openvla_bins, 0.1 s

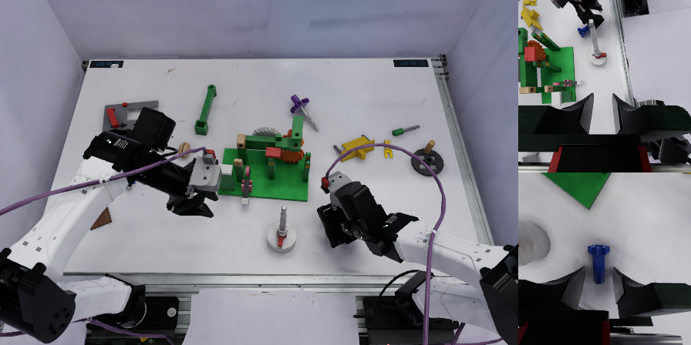R 190 135 983, -27 -7 96, 88 -42 22, 50. L -96 67 817, 80 41 45, -17 86 -48, 34. Camera 955, -2 -48 -88

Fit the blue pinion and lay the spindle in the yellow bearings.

128 128 128 128 128 128 155 128 128 128 128 128 128 106
